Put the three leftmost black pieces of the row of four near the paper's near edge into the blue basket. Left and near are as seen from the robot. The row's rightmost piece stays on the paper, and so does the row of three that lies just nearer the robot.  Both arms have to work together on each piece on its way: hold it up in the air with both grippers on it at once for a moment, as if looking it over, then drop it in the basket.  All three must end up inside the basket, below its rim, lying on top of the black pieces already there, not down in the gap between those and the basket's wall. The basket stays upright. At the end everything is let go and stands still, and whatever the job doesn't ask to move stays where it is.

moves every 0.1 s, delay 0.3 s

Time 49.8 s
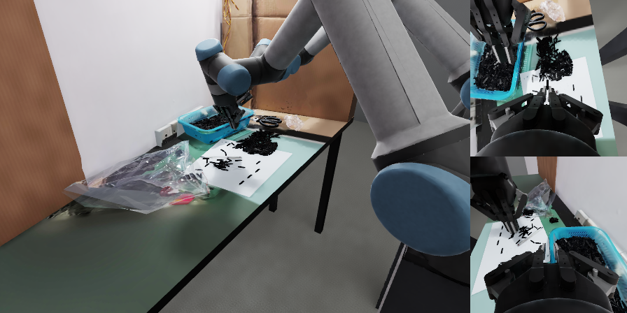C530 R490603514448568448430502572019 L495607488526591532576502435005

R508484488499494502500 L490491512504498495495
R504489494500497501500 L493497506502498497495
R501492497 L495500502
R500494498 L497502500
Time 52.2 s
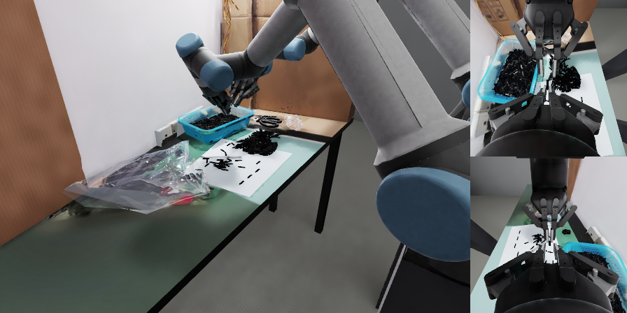C530 R494593503453564439421500561019 L489599497533584543580500440005

R497507497
R497507497
R497506497
R498506497
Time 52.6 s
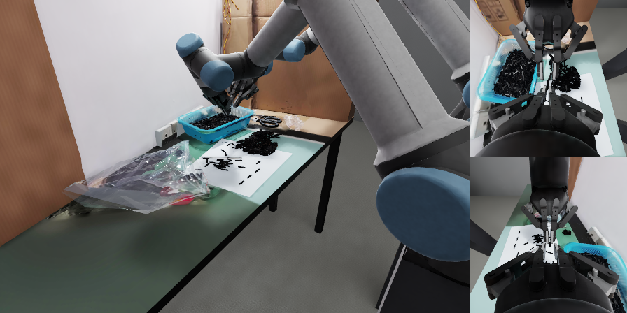C530 R493593502453565439421500561019 L489599497533584543580500440005

R498506497
R498506498
R498506498
R498506497
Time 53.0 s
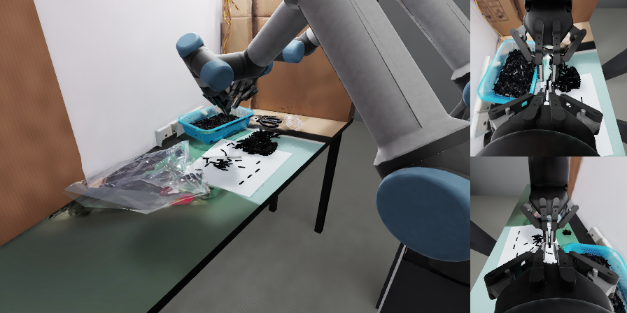C530 R493594502453565439421500561019 L489599497533584543580500440005

R498506497
R499505498499500500481
R499505499499500500481
R499504499499500500481
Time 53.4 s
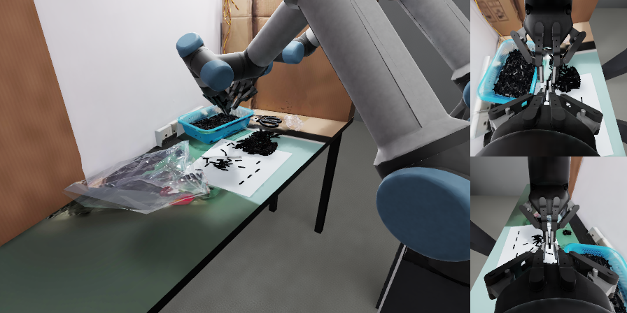C530 R492594501453565439421500561019 L489599497533584543580500440005

R500504500
R500503500500500500488
R500503500500500500495
R500503500500500500495
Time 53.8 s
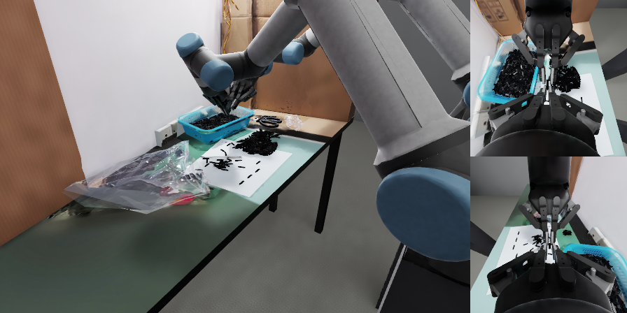C530 R492595501453564439421500561008 L489599497533584543580500440005

R500503500500500500495
R501502500
R501502500
R501502500
R501502500
R501502500
R501502500
R501502500 L500499500500501500514
R501502500 L500499500500501500510
R501502500 L500499500500500500510
R501502500 L500499500500500500510
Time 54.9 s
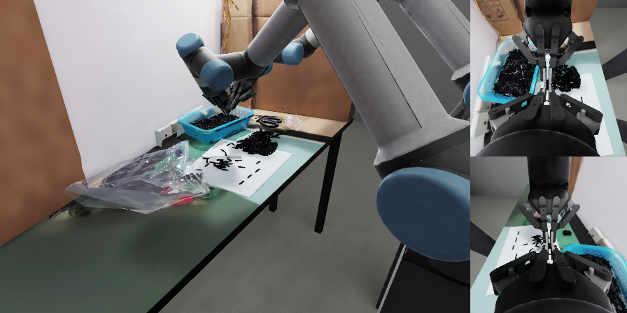C530 R492595501453564439421500561005 L489599497533584543580500440005

R501502500 L492481489
R501502500 L483464478
R501502500 L484465478
R501502500 L486472482
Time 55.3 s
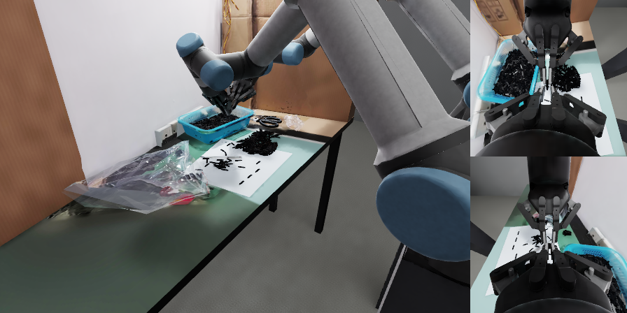C530 R492595501453564439421500561005 L489598497533584543579500439015

L491483488
L495492493
L497497495
L498499497
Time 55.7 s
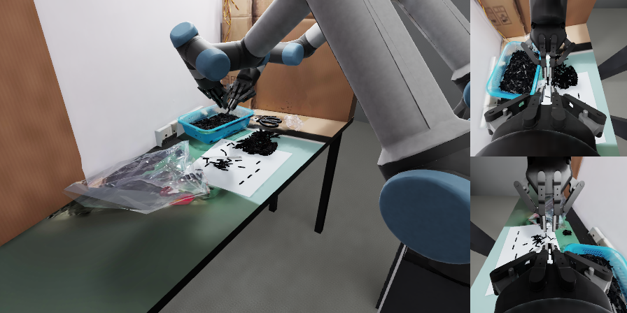C530 R492595501453564439421500561005 L486591493533584543579500439015

L498501498
L499501498
hold
hold
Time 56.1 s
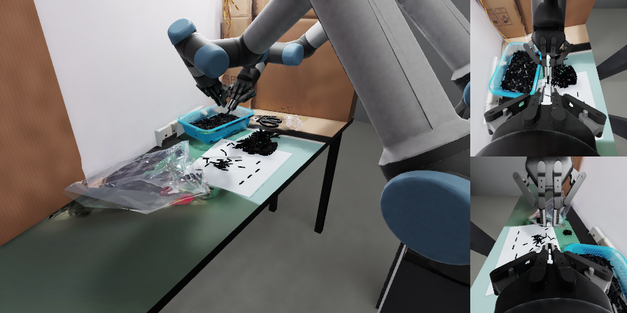C530 R492596501453564439421500561005 L485589492533584543579500439015

hold
R497503505501501499495
R490512518502505497495
R479525537504512494495
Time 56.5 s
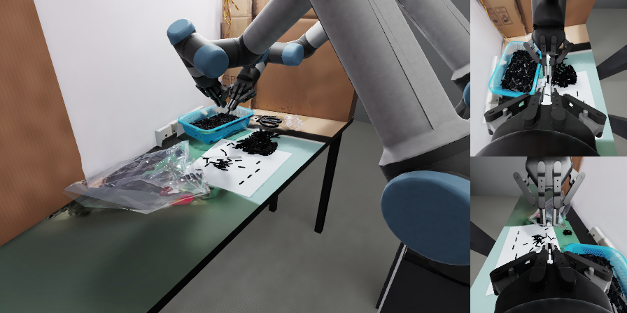C530 R492596501453564439421500561005 L485589491533584543580500439015

R468538558506519492495
R460550577507527490495
R455557590508532490495
R455560596508536491495
R458557594507537493495
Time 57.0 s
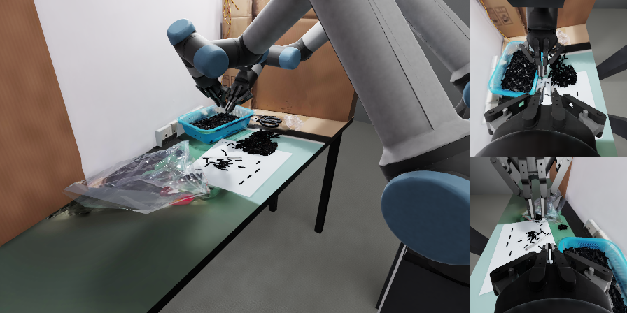C530 R488601508452568445426502567005 L485590491533584543580500439015

R465549584505534496495
R474537566504527498495
R483523544502518499495
R490513526501511500495
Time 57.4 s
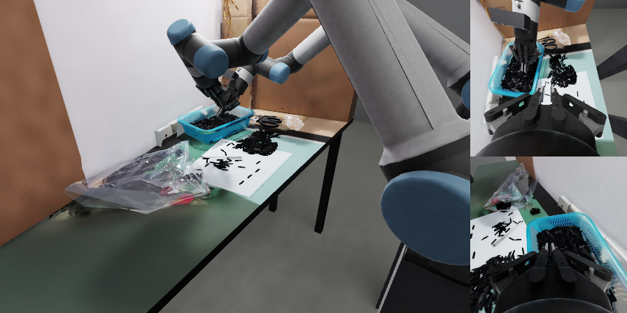C530 R478615530445575464447502585005 L485589491533584543580500439015

R494506514501506500495
R496502507
R497500504
R498499502
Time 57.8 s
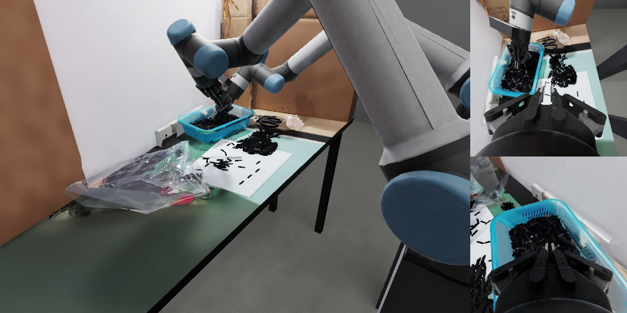C530 R474623542441577476463501593005 L485589491533584543580500439015

R498499501
hold
hold
hold
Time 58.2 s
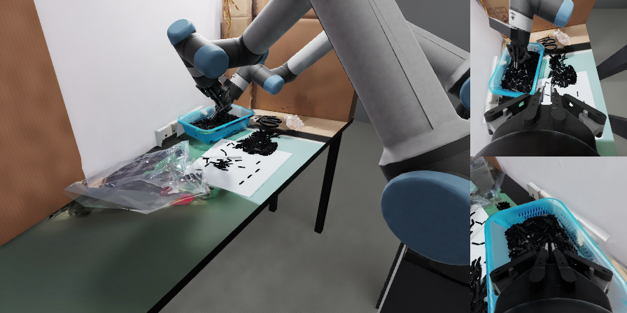C530 R473623544440577478465500594005 L485589491533584543579500439015

R500499499500499500514
R500500499500499500514
R500500499500499500514
R500500499500500500514
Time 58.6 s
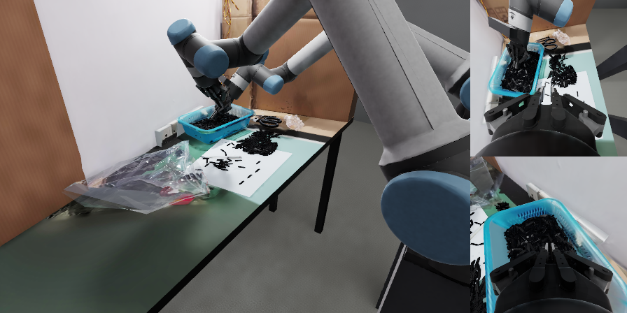C530 R473623544440577478465500594005 L485589491533584543579500439015

R503481497500500500510
R506462495
R509444493
R511430492
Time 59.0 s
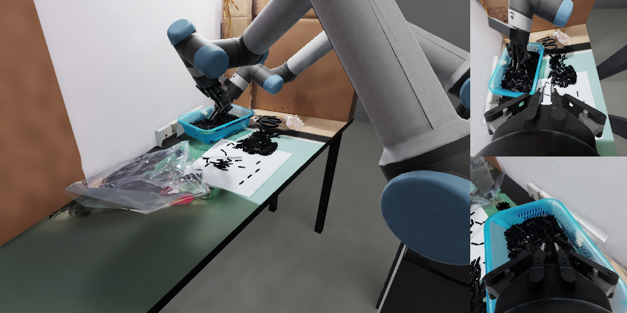C530 R473623544440577478465500594019 L485589491533584543579500439015

R509442493
R507458495
R505474497
R503485499
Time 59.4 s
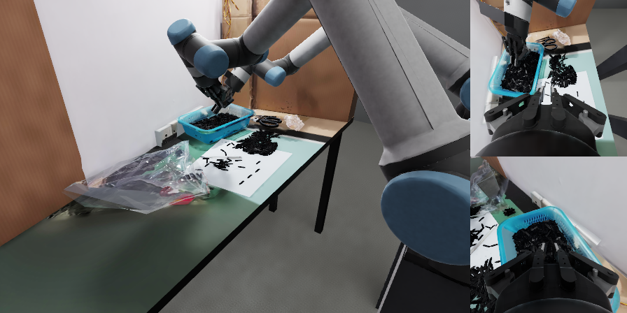C530 R474613542440577477465500594019 L485589491533584543579500439015

R501492500
R500497501
hold
R499503501
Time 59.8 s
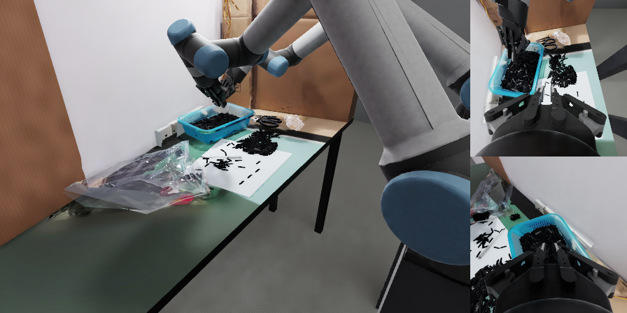C530 R476605541440577477465500594019 L485589491533584543579500439015

R500504501
R500504501
R500504501
R500504501
R500504501
R500503501
hold
